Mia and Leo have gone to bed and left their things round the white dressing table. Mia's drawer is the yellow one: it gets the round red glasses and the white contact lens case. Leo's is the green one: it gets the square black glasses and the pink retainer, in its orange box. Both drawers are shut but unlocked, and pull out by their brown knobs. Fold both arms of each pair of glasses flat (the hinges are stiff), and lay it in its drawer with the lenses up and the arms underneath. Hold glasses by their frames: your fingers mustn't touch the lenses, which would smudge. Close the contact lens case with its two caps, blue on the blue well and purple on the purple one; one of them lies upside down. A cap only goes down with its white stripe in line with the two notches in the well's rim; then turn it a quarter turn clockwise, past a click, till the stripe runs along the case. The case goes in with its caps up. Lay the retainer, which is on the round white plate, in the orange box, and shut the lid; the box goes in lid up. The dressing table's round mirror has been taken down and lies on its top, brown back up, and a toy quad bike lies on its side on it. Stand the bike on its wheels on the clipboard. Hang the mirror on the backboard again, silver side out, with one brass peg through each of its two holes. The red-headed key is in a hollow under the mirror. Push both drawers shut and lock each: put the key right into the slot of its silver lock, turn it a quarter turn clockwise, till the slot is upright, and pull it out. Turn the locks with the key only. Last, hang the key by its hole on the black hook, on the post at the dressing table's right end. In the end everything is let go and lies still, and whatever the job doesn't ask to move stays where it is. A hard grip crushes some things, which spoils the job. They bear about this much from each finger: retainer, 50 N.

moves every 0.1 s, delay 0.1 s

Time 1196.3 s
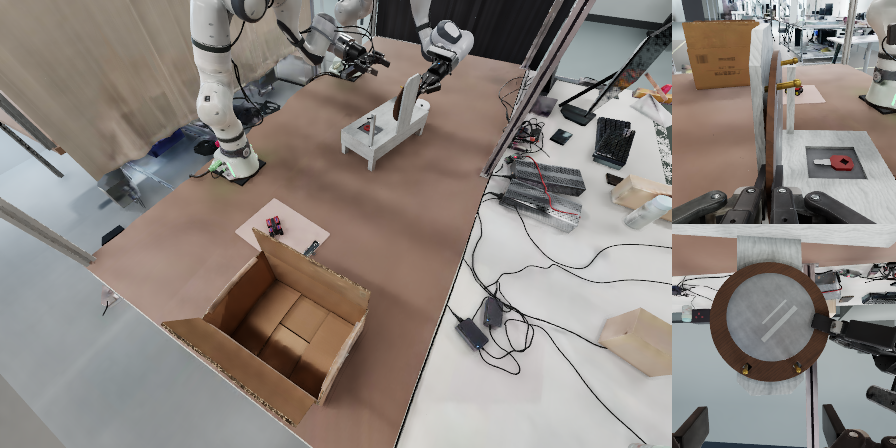C554 R550631535577517439562501579088e428557501 L583653526432533435430498572006e568581661

R491513492504502503464 L499500499500500501517
R481527484507505507464 L499500500500500501517
R471541476510507511467 L506497506500500501515
R464547473512507513477 L514495513500500500505
R464544474512507512487 L520492519
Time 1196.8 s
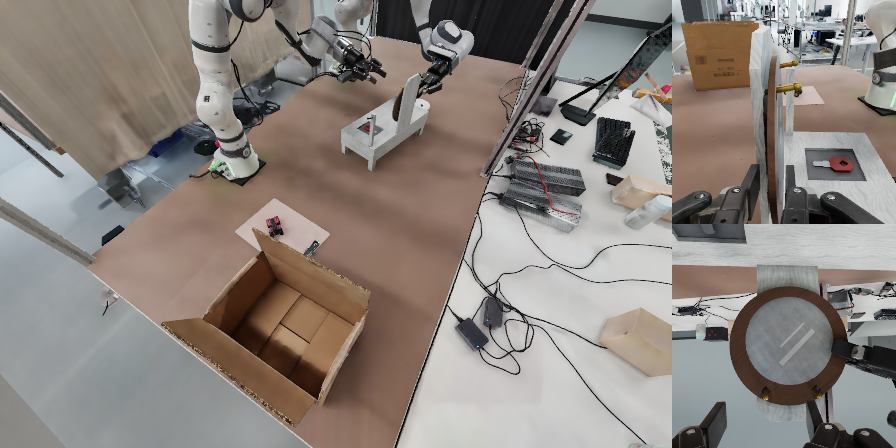C554 R545640530572527436566500575061e427557500 L584652526432533435431498572023e569581661

R466540476511506511500 L522491523
R472530481509505509500 L519490528
R477524486507504507500 L514489531
R485514493505502504500 L505488542
R491507499503500502500 L497488552502500498500
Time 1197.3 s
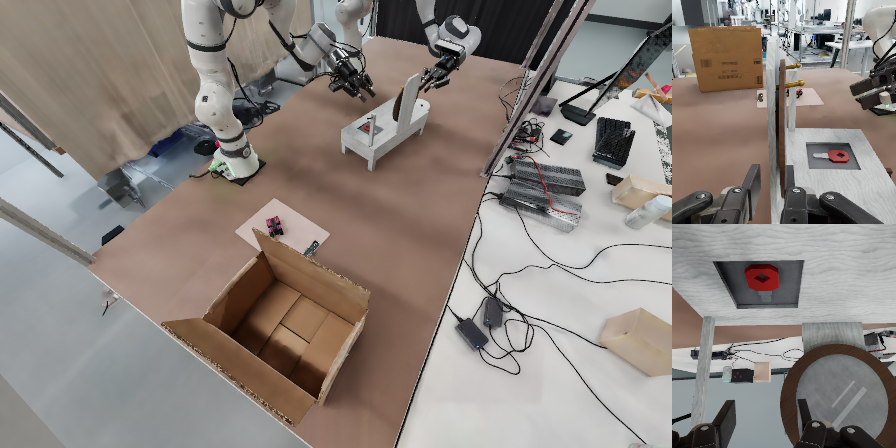C554 R535654521562543435572501569053e423554498 L592649533431531435431498572022e571580665

R495502503 L492491572509502488500
R497500504 L490494588515504479500
R498499504 L489495599521505470500
R498500504 L490494604525505465500
R498500503 L491496605527505462500
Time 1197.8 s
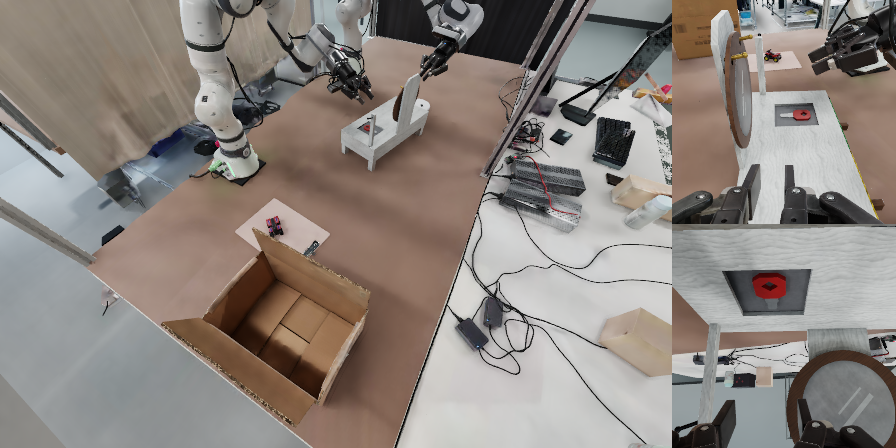C554 R534655520562545435572500569053e422554497 L594648557435553446436499577022e564567676

R499500502 L490498604527505461500
L490500603526505460500
L491502602525506461500
L491502596523506463500
L492502590521506466500
